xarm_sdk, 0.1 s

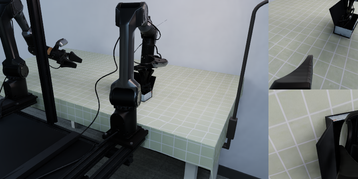R 297 -213 71, -13 2 -99, -96 24 13, 10. L 248 156 121, 41 -84 -35, -90 -44 1, 85. Camera -596 -685 462, 79 47 -39, 51 -86 0
right.set_servo_cartesian([297.1, -213.1, 71.4, 172.3, -1.0, -103.9])
right.set_gripper_position(89)
left.set_servo_cartesian([247.7, 156.5, 121.0, 178.8, -69.7, -62.9])
left.set_gripper_position(724)

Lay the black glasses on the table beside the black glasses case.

right.set_servo_cartesian([295.8, -210.5, 68.5, 172.6, -0.7, -103.8])
right.set_gripper_position(2)
left.set_servo_cartesian([247.5, 156.4, 121.0, 178.6, -69.5, -62.7])
left.set_gripper_position(733)
